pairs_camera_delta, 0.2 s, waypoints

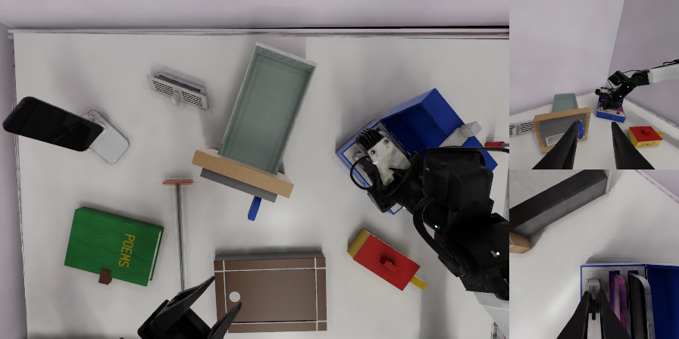R 221 -13 524, -30 -45 84, 76 -64 -7, 15. L -45 166 342, 66 -75 -11, 74 67 -9, 44. Camera 599, -2 8 -100

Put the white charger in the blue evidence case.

R: position x=+0 y=+0 z=+3 rotation rx=-0.1 ry=+0.0 rz=+0.0 grip=+15 | L: position x=-56 y=-52 z=+46 rotation rx=-14.4 ry=-11.8 rz=-4.6 grip=-4
